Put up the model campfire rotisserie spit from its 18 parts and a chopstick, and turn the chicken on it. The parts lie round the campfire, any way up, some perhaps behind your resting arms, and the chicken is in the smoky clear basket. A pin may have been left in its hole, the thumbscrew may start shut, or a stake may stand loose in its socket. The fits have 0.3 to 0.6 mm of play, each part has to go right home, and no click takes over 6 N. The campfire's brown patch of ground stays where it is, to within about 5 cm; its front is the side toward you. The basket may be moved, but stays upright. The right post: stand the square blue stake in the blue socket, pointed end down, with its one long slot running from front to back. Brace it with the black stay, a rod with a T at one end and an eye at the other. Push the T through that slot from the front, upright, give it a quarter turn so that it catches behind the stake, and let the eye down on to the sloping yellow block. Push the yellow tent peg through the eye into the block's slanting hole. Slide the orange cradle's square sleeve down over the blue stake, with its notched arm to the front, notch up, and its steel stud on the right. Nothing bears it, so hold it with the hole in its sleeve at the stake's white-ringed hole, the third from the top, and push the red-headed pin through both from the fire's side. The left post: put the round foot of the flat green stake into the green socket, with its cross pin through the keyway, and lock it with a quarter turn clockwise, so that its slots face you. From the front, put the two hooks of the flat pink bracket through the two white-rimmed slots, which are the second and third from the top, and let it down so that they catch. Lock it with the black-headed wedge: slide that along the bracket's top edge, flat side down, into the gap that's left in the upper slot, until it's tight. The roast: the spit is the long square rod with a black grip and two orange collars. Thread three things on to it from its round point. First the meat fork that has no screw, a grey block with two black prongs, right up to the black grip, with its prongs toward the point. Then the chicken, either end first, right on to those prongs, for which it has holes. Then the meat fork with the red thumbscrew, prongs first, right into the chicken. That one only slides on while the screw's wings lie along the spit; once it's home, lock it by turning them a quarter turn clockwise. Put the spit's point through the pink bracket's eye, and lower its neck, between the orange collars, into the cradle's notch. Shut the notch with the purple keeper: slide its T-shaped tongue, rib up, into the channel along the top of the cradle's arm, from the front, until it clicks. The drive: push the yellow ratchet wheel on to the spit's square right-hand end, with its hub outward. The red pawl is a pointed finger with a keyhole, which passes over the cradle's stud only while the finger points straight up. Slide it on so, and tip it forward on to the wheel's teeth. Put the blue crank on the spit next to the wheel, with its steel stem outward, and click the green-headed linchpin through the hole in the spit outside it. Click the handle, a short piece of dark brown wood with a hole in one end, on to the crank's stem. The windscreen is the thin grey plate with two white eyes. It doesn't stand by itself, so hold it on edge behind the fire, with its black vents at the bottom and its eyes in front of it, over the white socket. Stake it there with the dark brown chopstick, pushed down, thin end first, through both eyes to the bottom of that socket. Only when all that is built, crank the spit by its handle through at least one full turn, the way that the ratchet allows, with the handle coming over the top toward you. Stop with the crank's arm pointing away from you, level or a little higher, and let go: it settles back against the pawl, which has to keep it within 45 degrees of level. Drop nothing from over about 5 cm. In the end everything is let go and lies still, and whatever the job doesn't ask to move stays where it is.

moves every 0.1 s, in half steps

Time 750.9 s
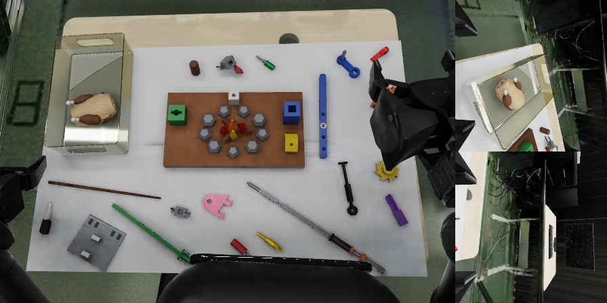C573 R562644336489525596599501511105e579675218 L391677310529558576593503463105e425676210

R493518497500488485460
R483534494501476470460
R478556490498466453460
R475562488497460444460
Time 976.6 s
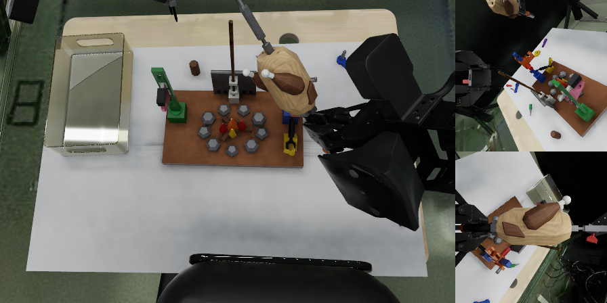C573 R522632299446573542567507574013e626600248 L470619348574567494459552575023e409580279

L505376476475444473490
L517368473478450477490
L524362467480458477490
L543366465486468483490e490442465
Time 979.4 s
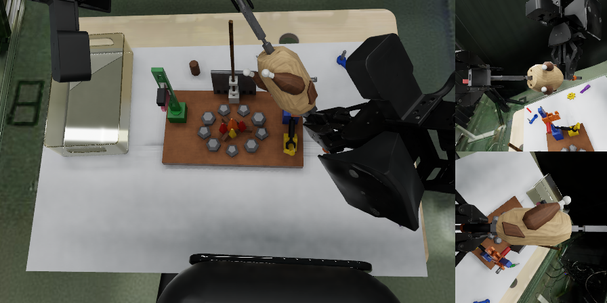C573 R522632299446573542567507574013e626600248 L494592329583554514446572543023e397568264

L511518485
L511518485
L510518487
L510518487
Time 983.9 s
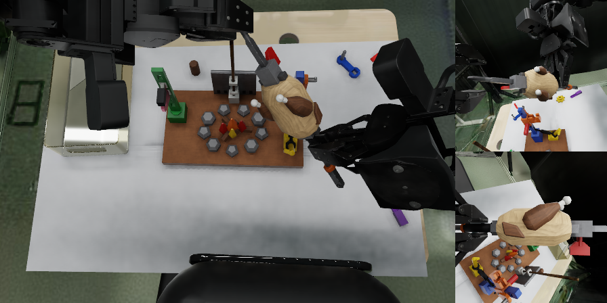C573 R523641293424564510539533586013e629604241 L498604322580557515441577522036e392575262

R508524488470464528490 L507542556443464509500
R505524489470464528490 L506556549440466512500e539512544
R501520489469462530490 L504564530436474514500e538522546
R502520490469464530490 L506562511432478513500
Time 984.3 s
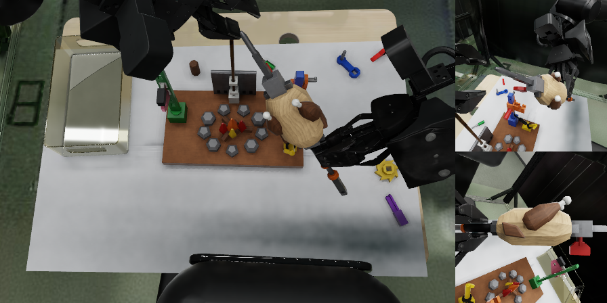C573 R525644291415546475506556583013e626610246 L500614330572569503434570473036e400576271

R501520489470464528490 L505556494432484513500
R501522487470462528490 L502556481430490514500
R501520487471462529490 L504546469431498512500e532540539
R501520487471464529490e458558542 L505538460431502512500e530550536
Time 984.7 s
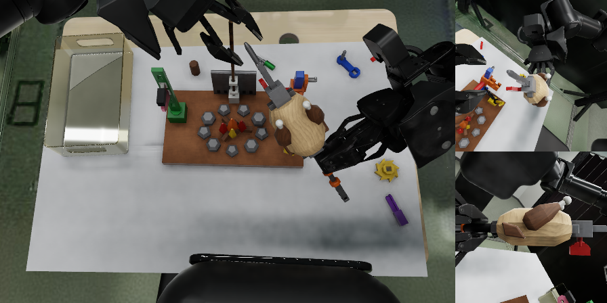C573 R526647288419521445472568567013e620618255 L500624324565570470430540441036e407581278

R501518489477472522490e463550533 L507522451431506506500
R499516493481478518490 L508512449434508505500
R500508496489488510490 L503506460448508502500
R497506497495496502490 L504500469460510501500
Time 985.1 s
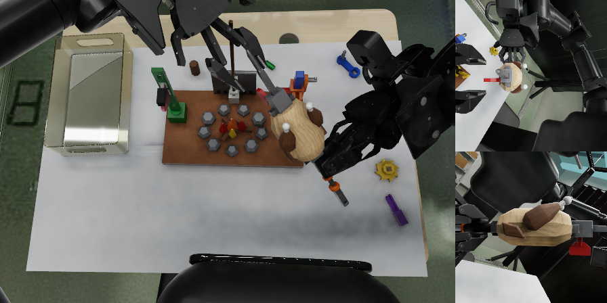C573 R526649287425507434458571556013e615625259 L501626314560552439425510434036e412587283

L502498486478506499500
R500498496 L503500497
R499498497
R499498497
R497498497
R498498495
R500498496
R500498496
R499498497
R499498497
R500498496
R500498496
R500498496
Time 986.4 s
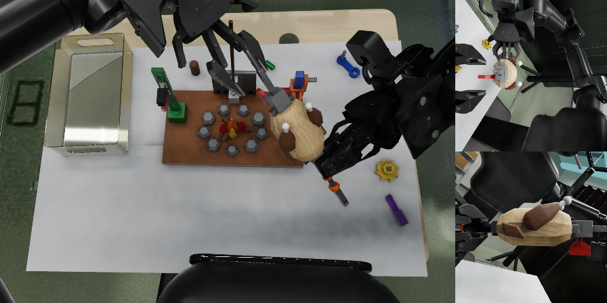C573 R526650288425507434458572556013e615625259 L501626313559548435424506435036e414589284

R500498496 L507510494502500501484
R500498496 L514520489502500501484
R499498497 L516522481500500500488
L516520479
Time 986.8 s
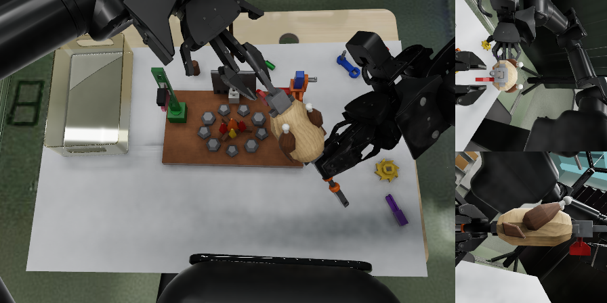C573 R526649287426507433457572555013e615625259 L504629311560548436425508434022e413590284

L513514482
L509512486
L504508491
L502504496
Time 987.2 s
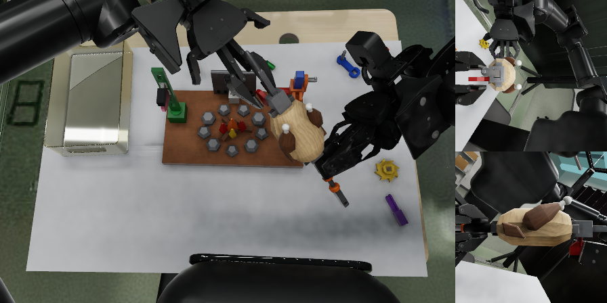C573 R526649287426507433457572555013e615625260 L505630309560548436425508435021e413590284

hold
hold
L500502500499500502479
L500502500499500502479
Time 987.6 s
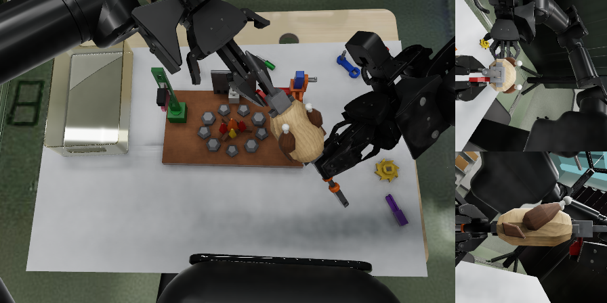C573 R526649287426507433457572555013e614625260 L505631309560548436425507435009e413590284

L501502498499502502488
L501502498500500500495
L501502498500500500495
L501500498500500500495
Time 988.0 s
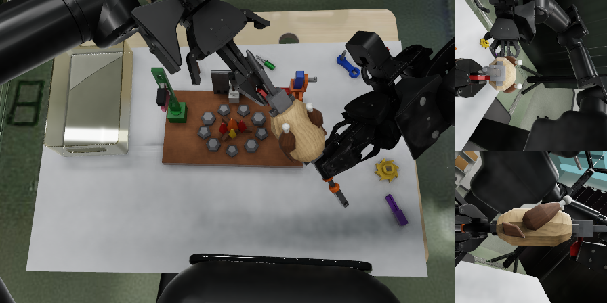C573 R526649287426507433457572555013e614625260 L505631309560548436425507435006e412590284

hold
L501502498
L501502498
L501500498
L503502499509486491495
L505504498516472479495
L501504494518470475495
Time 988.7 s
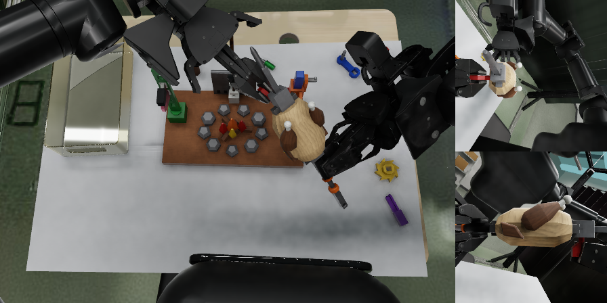C573 R526649287426507433457572555013e614625260 L506631310573546449436520426006e405590280

L499504493517472477495
L500504491517470477495
L500504491517470477495e438530454
L500504491517470477495e444536454
